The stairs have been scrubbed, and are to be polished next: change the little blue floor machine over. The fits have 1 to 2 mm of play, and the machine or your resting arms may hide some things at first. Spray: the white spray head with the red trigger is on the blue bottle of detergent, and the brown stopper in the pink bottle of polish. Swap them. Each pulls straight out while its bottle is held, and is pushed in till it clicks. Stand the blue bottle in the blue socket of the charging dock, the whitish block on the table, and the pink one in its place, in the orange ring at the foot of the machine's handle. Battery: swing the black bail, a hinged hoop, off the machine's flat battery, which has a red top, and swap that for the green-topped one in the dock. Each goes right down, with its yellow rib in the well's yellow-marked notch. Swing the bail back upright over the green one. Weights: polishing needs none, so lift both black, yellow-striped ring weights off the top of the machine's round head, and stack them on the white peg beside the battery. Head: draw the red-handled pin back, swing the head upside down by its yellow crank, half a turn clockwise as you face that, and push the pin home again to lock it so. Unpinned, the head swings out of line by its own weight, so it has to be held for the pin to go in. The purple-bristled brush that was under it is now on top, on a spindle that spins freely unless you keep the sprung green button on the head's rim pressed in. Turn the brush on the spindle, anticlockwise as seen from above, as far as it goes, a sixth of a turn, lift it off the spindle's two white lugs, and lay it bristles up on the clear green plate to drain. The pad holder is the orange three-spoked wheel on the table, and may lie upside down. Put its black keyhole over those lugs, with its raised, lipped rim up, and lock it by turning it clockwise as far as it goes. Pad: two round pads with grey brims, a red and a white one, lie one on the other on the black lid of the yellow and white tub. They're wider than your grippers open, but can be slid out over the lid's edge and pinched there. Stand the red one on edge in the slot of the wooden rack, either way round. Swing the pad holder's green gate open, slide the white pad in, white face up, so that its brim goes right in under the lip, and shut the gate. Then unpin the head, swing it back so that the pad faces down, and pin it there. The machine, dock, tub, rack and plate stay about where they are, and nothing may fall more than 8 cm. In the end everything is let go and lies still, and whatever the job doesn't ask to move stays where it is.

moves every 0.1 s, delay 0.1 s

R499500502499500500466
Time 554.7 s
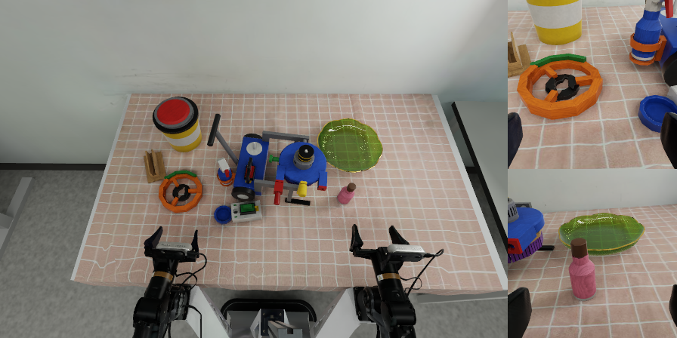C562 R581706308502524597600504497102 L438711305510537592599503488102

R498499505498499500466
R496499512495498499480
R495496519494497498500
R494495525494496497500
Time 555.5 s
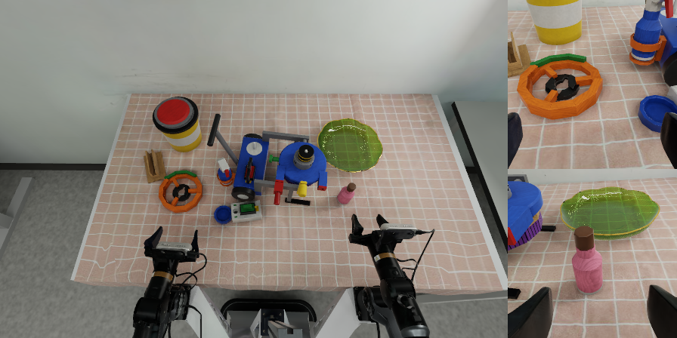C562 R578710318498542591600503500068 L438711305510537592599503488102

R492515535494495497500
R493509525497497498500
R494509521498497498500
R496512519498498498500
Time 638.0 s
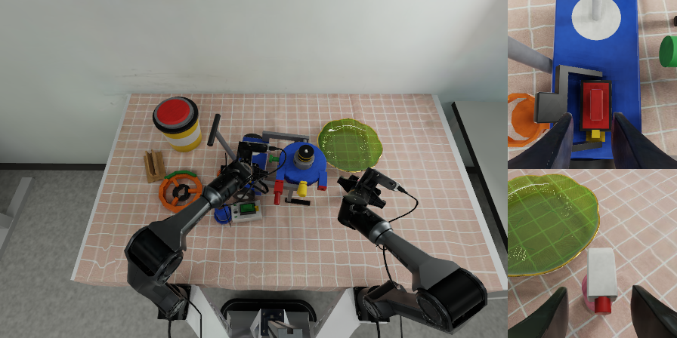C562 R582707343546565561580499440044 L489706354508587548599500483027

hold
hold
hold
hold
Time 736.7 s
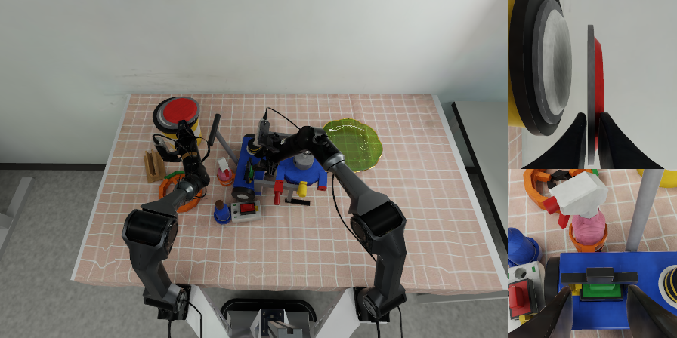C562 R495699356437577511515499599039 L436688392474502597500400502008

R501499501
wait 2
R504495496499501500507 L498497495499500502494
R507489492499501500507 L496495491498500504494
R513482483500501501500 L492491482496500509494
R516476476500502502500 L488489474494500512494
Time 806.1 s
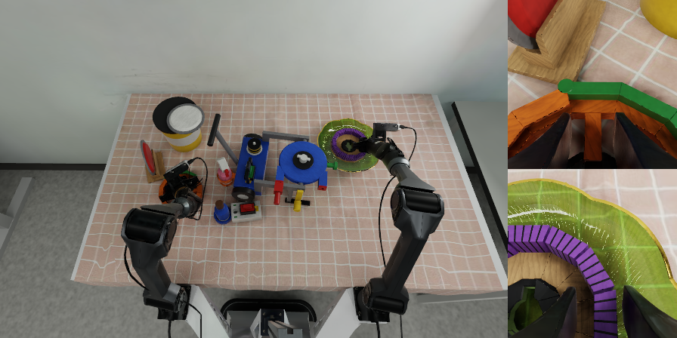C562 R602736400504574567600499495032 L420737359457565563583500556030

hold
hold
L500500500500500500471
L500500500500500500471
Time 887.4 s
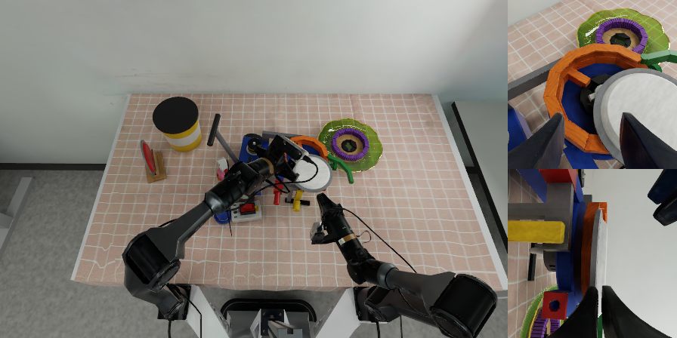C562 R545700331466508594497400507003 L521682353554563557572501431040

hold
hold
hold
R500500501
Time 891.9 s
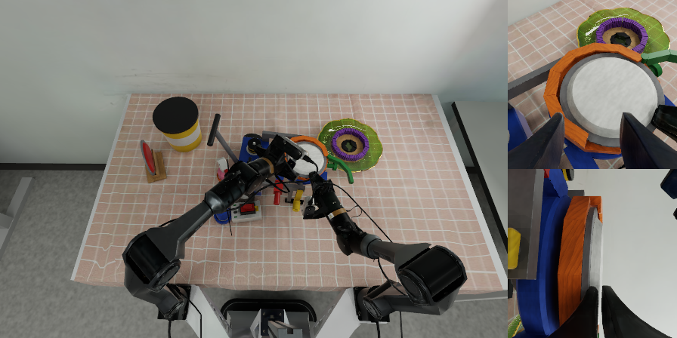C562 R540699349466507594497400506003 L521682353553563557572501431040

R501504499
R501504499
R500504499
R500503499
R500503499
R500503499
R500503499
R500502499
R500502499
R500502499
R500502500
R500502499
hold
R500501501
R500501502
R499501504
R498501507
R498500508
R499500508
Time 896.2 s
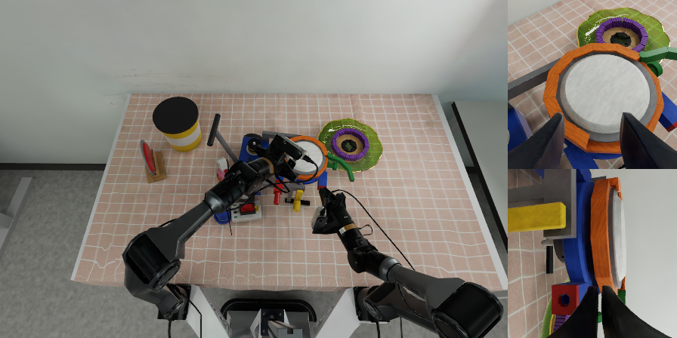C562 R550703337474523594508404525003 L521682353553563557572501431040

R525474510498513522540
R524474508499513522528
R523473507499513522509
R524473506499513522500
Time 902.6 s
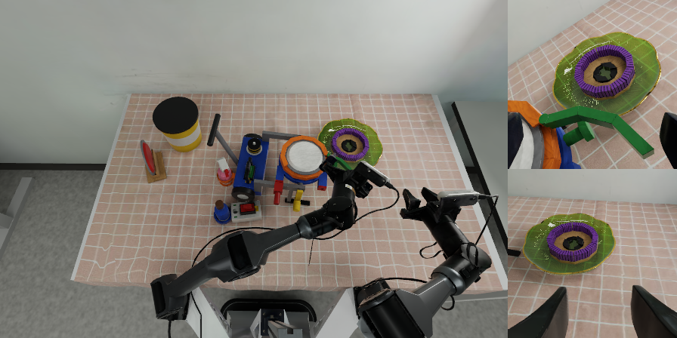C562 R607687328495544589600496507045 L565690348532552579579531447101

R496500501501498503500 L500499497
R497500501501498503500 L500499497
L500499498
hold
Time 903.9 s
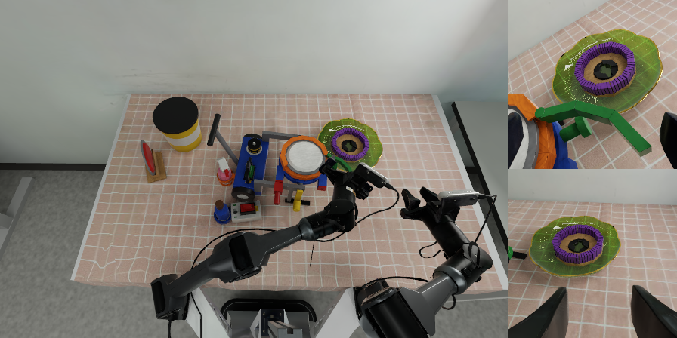C562 R606687328492543590600499509045 L565693348530552580581530450101

L504514501
L504508501
L504505500
L504504500
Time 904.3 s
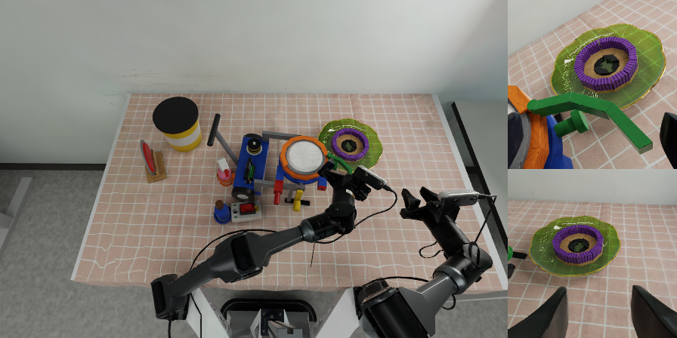C562 R606687328492543590600499509045 L565696348529552580582530451101

L504504500
L504504500
L501503501
L498501503
L492500506
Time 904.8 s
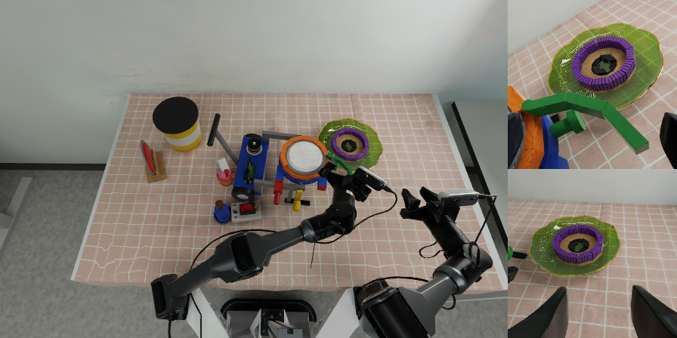C562 R606687328492543590600499509045 L566698348529552580581530450101

L487496510
L483493506499504499500
L480492503497509500500
L479492501496513500500
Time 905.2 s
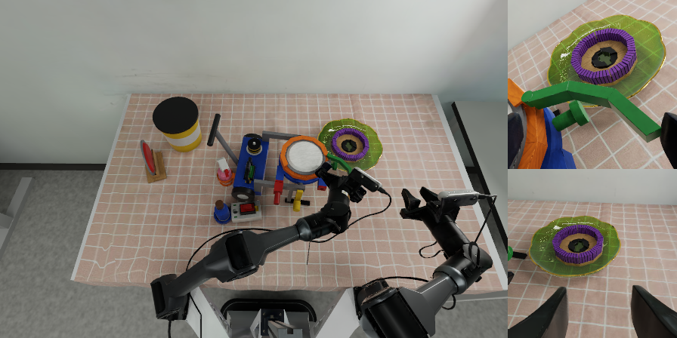C562 R606687328492543590600499509045 L563700348531554578579531447101

L479493500496515501500
L476495503497515502500
L473495506497514502500
L474495509497513502500
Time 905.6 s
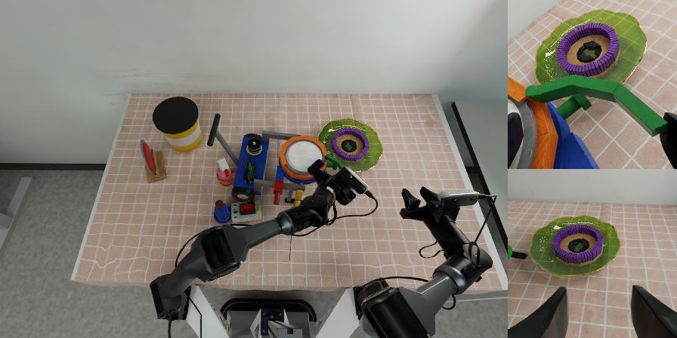C562 R606687328492543590600499509045 L558700346544559568567529431101

L476495510497512502500
L480494509498511502500
L482494508499510501500
L485494508499509500500
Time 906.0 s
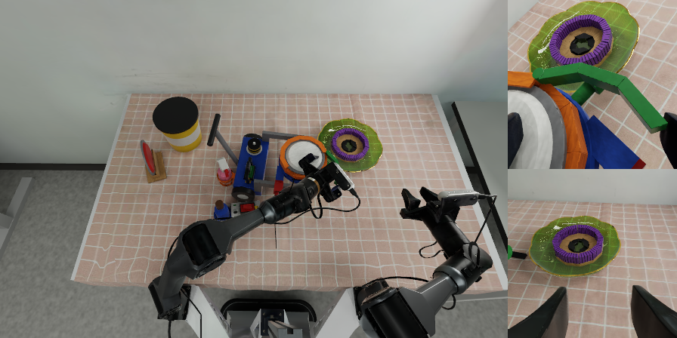C562 R606687328492543590600499509045 L551700348552563558555528421101

L486493508500508500500
L486493509499508501500
L486494509499507501500
L487493509500508501500
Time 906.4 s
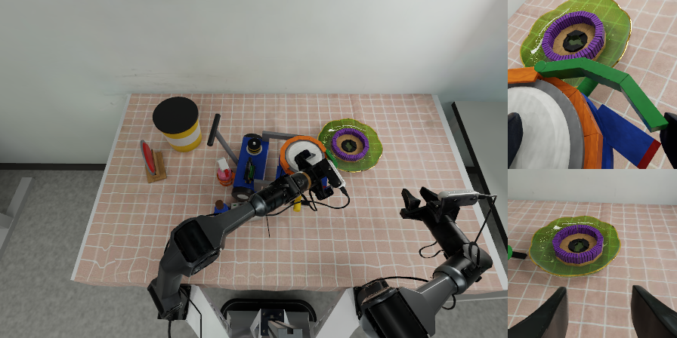C562 R606687328492543590600499509045 L548700350556565551545527415101

L488492509500508500500
L487494509499509501500
L487495510499509502500
L490494508499507501500
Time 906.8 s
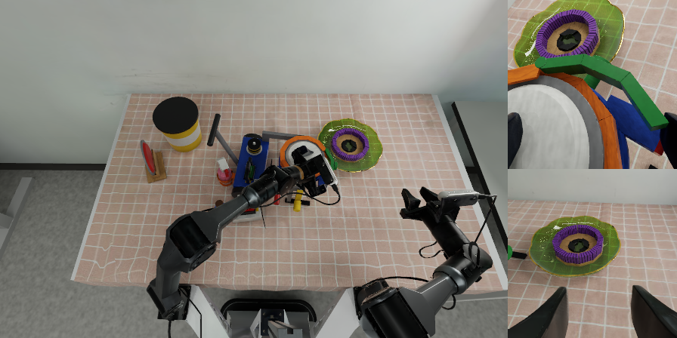C562 R606687328492543590600499509045 L545700352560567544536527411101

L492493508499507500500
L493494509499508500500
L493494510500509500500
L494494509500507500500
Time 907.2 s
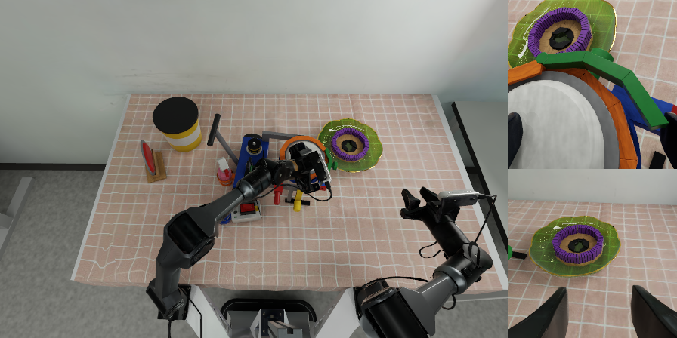C562 R606687328492543590600499509045 L542700354563569536525526407101

L495494509500507499500
L495493509500508499500
L496493508500506499500
L497494506500503498500
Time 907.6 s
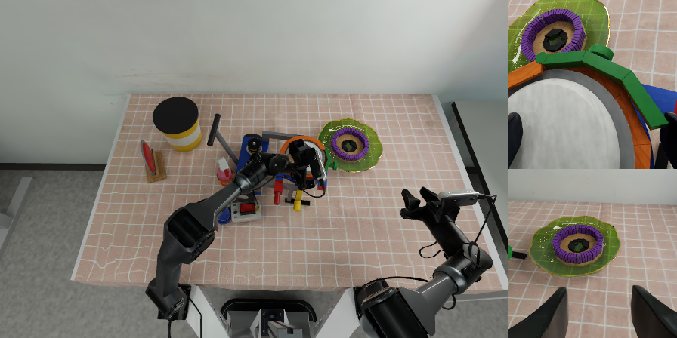C562 R606687328492543590600499509045 L541700355564570531517526405101

L499494504
L499494504
L499494504
L499494504
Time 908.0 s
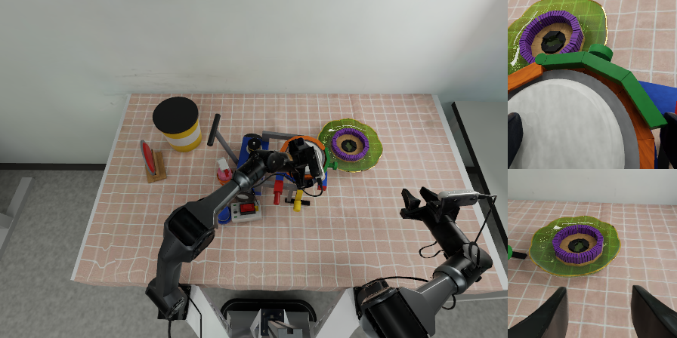C562 R606687328492543590600499509045 L541700355565570529515526405101

L499495504
L499495503
L500497502
L500498501
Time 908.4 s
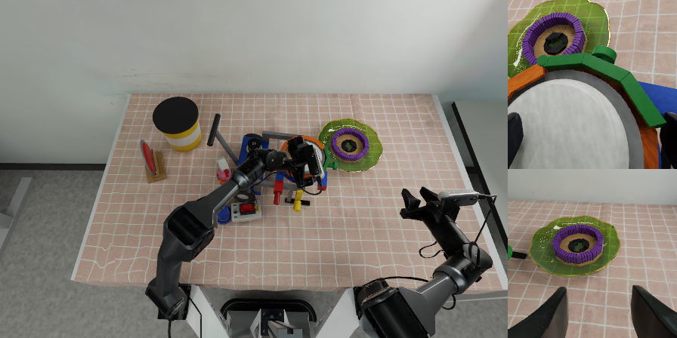C562 R606687328492543590600499509045 L540699356566569529516525405101

hold
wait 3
L500500501
L499500502
L499500503
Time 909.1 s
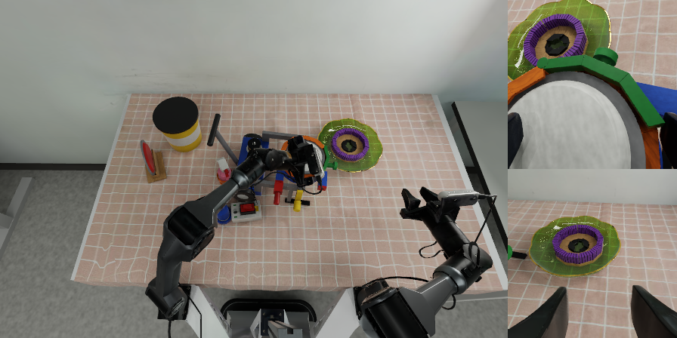C562 R606687328492543590600499509045 L540699357566569529516526405101

L498500503
L499500502
L499500502
L499501502
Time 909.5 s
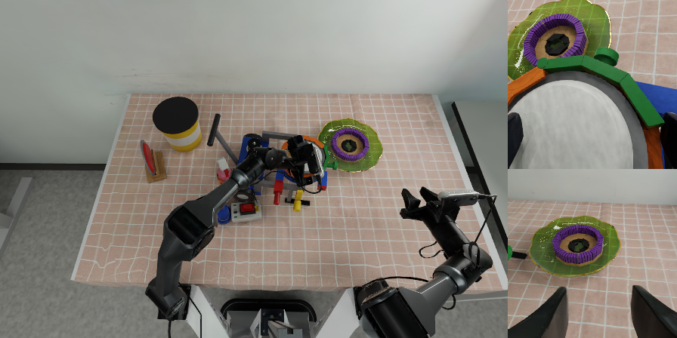C562 R606687328492543590600499509045 L540699357566569529515525404101

L499500502
L499500502
L499501502
L499500502
L499500502
L499500502
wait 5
R497504500498500501500 L500501498
R493508500497500503500 L501502495
R484518500492501508500 L502502492
R477528499488502512500 L502503489
R473533496484503513500 L503500490
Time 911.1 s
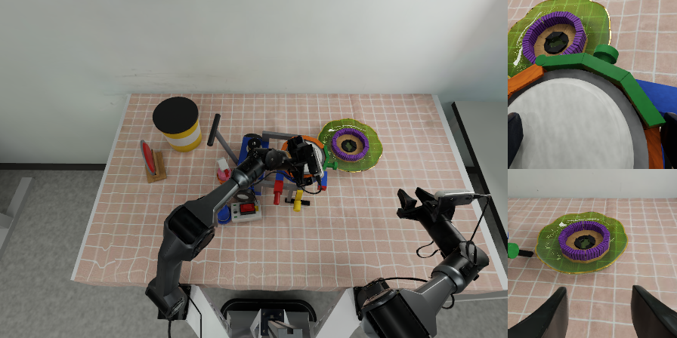C562 R603690328489546588599506510045 L540700357566569529516525405101

R472534494484504513500 L504499490
R480525495488504509500 L504499491
R480525493488505507500 L504496490
R478527492487505507500 L504493490
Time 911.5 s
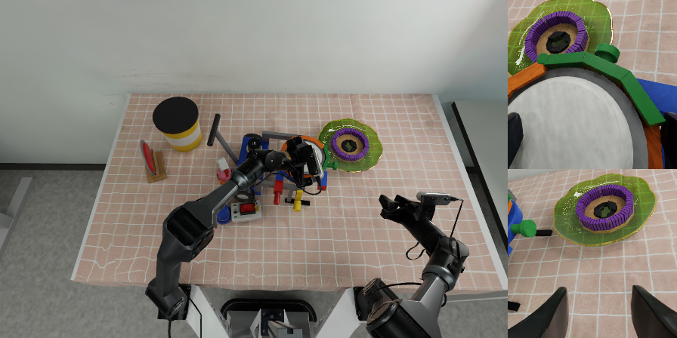C562 R593700327482557580597522506045 L540700357566569530517526405101

R481523492488505506500 L503492492
R482525490488506506500 L503483492
R480527488488507505500 L503474492
R485521490491506503500 L503475492
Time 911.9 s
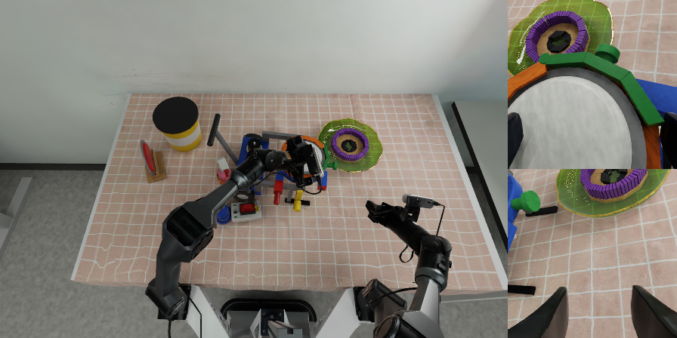C562 R585709324479567571595532498045 L540698357565569530517525405101

R486521490491507503500 L499473491498500499500
R484522490491508502500 L495476488495498499500
R480522493492509503500 L487483482489494498500
R480520498494509503500 L480487479485491496500
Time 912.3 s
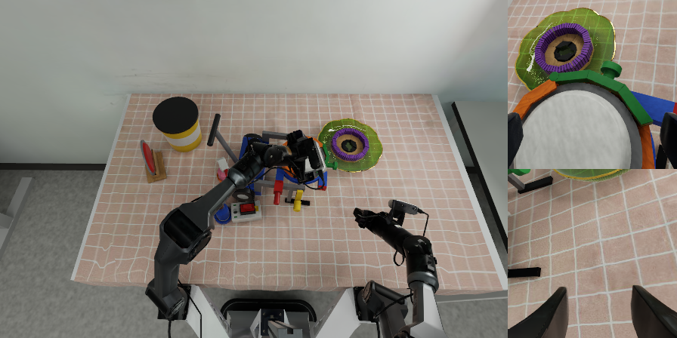C562 R577717320478574563592537488045 L539689356566568531520523405101

R478515507498509503500 L475493476482488495500
R474512514500508503500 L473499474480487495500
R470508517503507504500 L476502473480488494460
R466505517505505505500 L478502473481488494460
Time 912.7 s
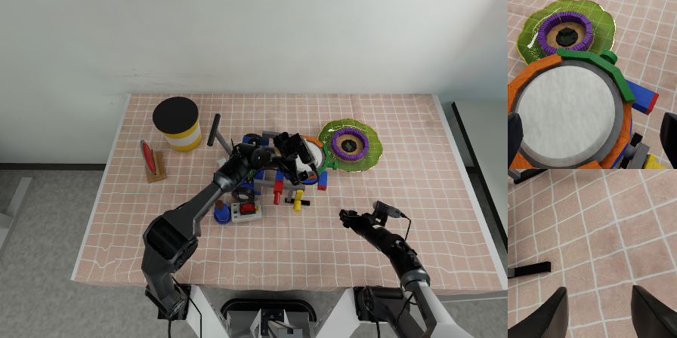C562 R567722322478576561589542480045 L530685351565569530536507407094

R473502514505504504500 L484502477485491496460
R471499511506503505500 L486502477486492496473
R467497509506502506500 L486503477486492496486
R463496508507501507500 L485504476486492496500
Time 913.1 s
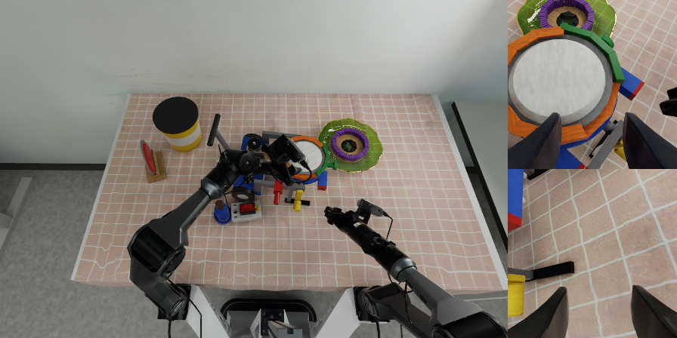C562 R556725325476574563586546479045 L523685346565570529548491412042

R461494505508500509500 L485504476486492496500
R458491504509499510500 L485505476486492496500
R456489501509498511500 L485505476485492496500
R460489499508497510500 L482507473483490495500
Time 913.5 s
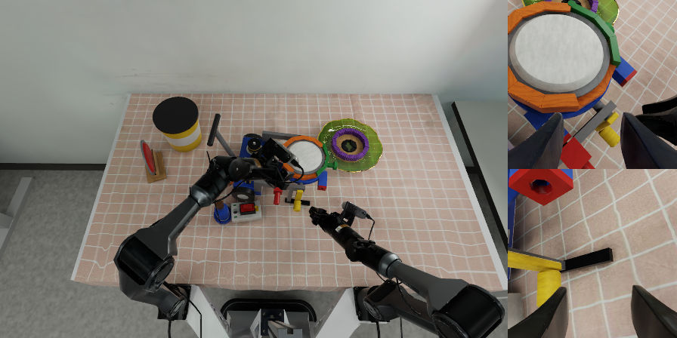C562 R543725325469569566581555481045 L518685341566570528557479420041

R464488498508497510500 L479508469482488494500
R476489500507498507500 L479510467481487493500
R486490503506499505500 L479511467480486493500
R493491504505499502500 L484514472480486493500
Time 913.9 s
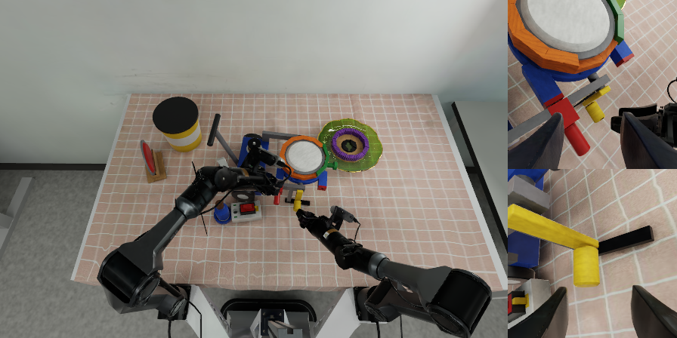C562 R533725323462563568577562485045 L510686333566571526566462435041

R495492504504499501500 L488518477480486493500
R496492504504499501500 L494524483481485493500
R496492504504499501500 L498527489482485493500
R497493503503499501500 L501520493487490495500
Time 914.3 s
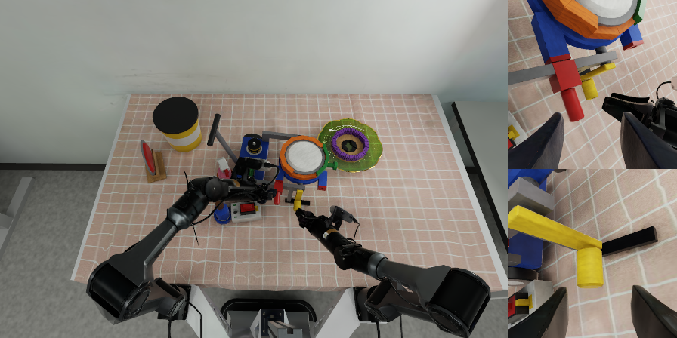C562 R533724324462562568576563485045 L505692327566571523573446457041

R497495502 L503518495489492496500
R498497501 L504518496490493497500
R499497501 L503521496490493498500
L503521496491494499500
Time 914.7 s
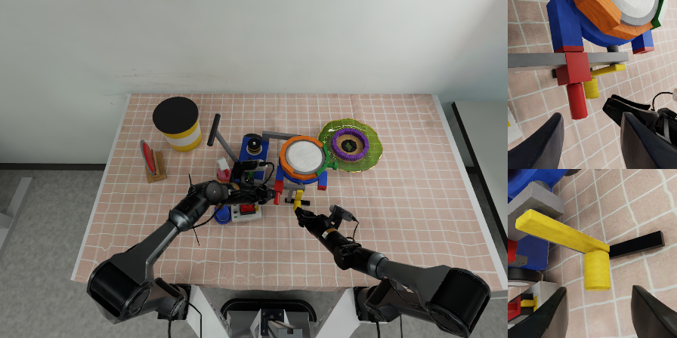C562 R532723324461561569576563487045 L505696327567570524574439471041

L503519495492496499500
L504517495492497499500
L504516494493497499500
L503516494493497500500
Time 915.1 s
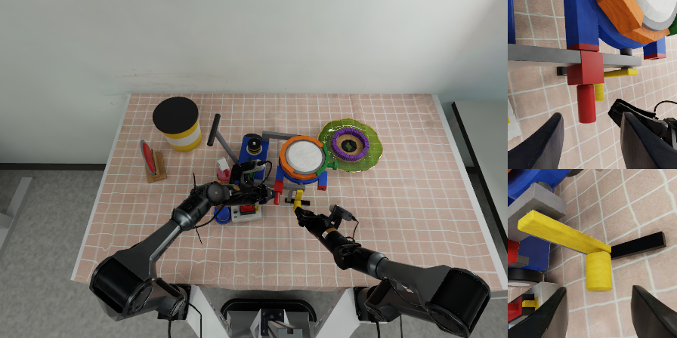C562 R532723324461560569576563488045 L505700328567570525574436480041

L503517493493497500500
L504514492494499500500
L504511492495501500500
L505509492496502500500
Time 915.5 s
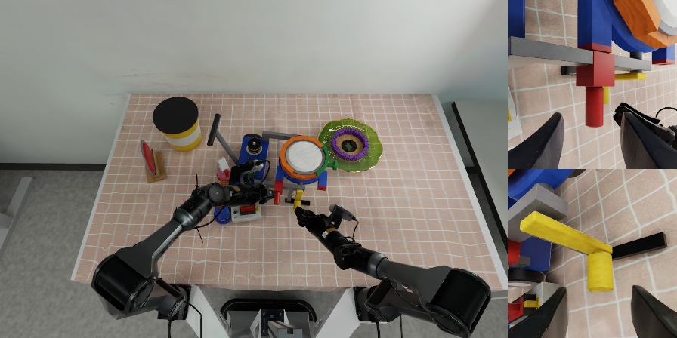C562 R532722324461560570576564488045 L505702329566571526575435486041

L504508492497502501500
L504508492497502501500
L504508492497502501500
L503507492497502501500
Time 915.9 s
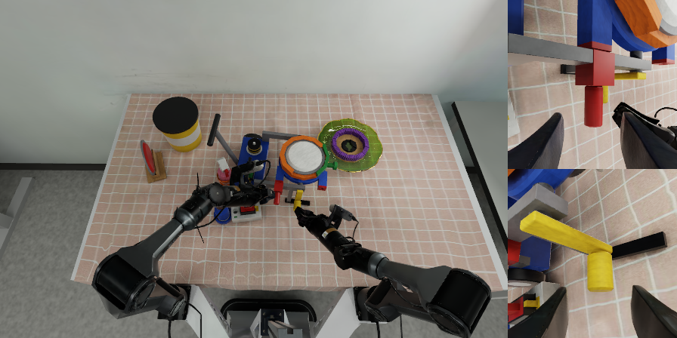C562 R532722324461560569576564488045 L506702328566571525574434487041

L502505494
L501502496
L501501497
L500501498
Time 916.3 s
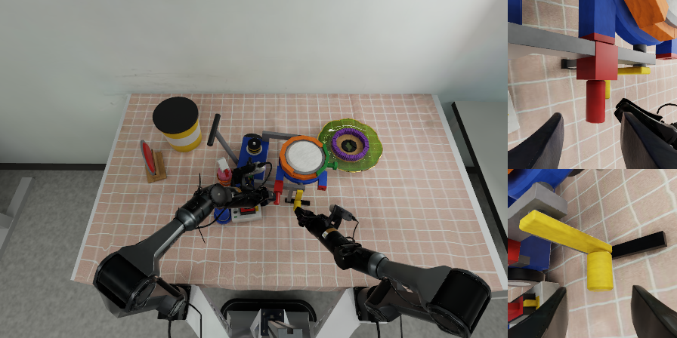C562 R532722324461560569576564488045 L506704327566571523575435487041

hold
hold
hold
hold
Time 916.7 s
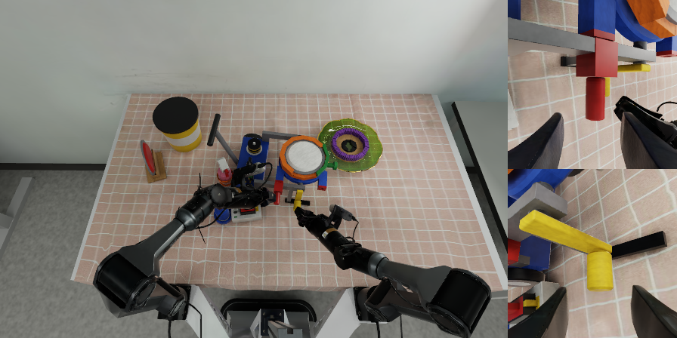C562 R532722324461560569576564488045 L506704327566572522575435488041

R499503503 L501502501
R497505506 L503503502
R494511515501501500500 L508508504
R492517522 L513511506501500500500
R492516523502502501500 L517513509
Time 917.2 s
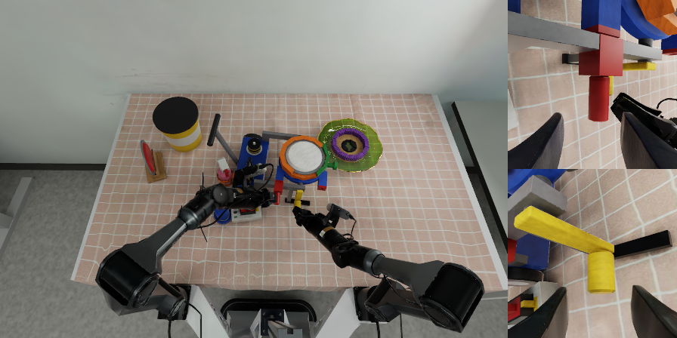C562 R530725326460561569577563488045 L507706326566573520575435489041

R493513520 L519513511504500499500
R496507513 L517508511504500499500
R499503508 L514503511504500499500
R501501505 L509498509504499499500
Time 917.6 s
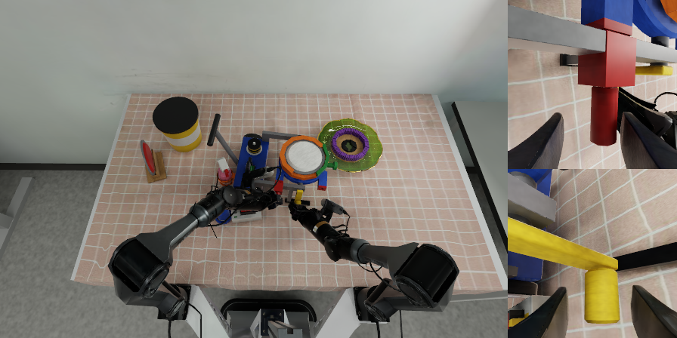C562 R527729331460560569576564489045 L512713327565573520576436488041

R502501504 L505495507504499499500
R502501503 L503494506503500498500
R502501503 L503494506503500498500
R502501503500502500460 L502494506503500499500
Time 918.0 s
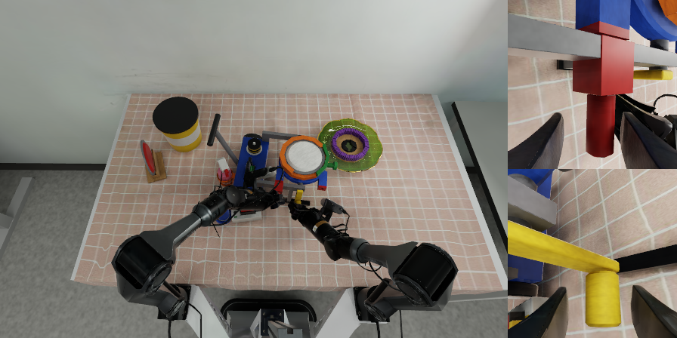C562 R527729332460560570576564489045 L514713328566573520575435487041

R501501502500501500460 L501495506
R501501501500501500470 L501495505
R501500501500501500477 L500497504
R501500501500501500477 L500498503
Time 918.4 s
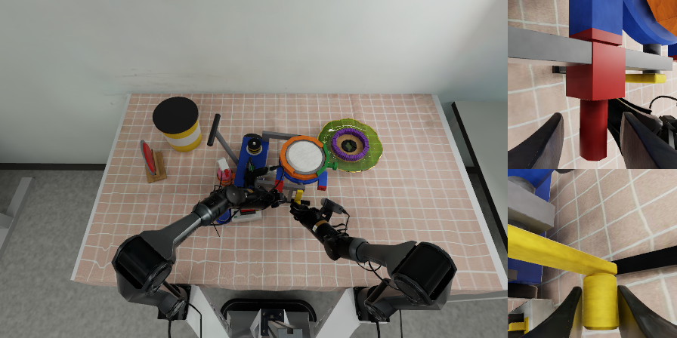C562 R528729332461560570576564488024 L514712329566572521575435487041

R501500501500500500477 L499499501
L499500501500500500460
L499501500500500500460
L500501499500500500476
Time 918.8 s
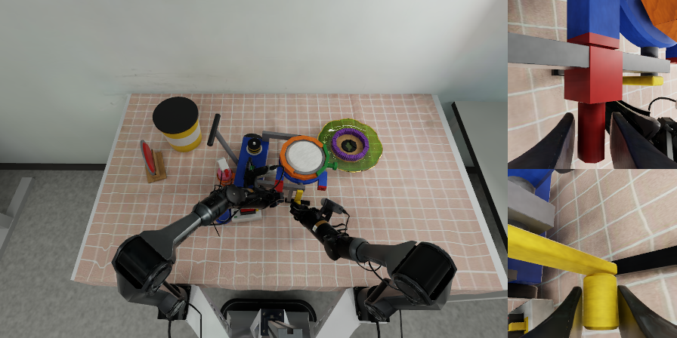C562 R528729332461560570576564488024 L514712329566571522575435486021

L500500500500500500483
L500500500500500500483
L500500500500500500483
hold
